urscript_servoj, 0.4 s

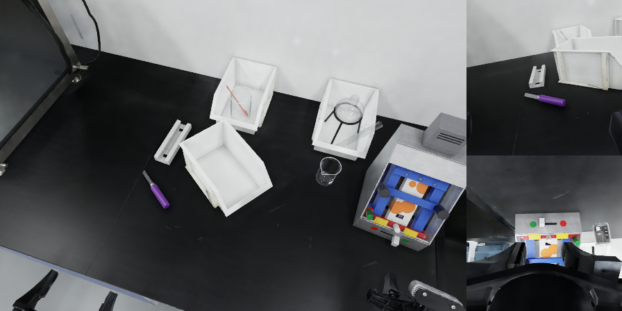R joints -2 86 -35 13 -11 -7, 385 -310 116, 83 -5 -56, 9 100 4, 41. L joints -1 1 3 -2 6 12, 183 290 167, 100 -2 -6, -3 -98 -19, 98. Camera 171 -8 790, 51 16 -84, 30 -95 1
servoj([-0.0346, 1.4991, -0.6092, 0.2278, -0.1882, -0.1308]) # right
rq_move(150) # right
servoj([-0.0171, 0.0139, 0.0530, -0.0367, 0.1127, 0.2016]) # left
rq_move(0) # left

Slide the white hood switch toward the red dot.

servoj([-0.0303, 1.7098, -0.7549, 0.2557, -0.2887, -0.1614]) # right
rq_move(153) # right
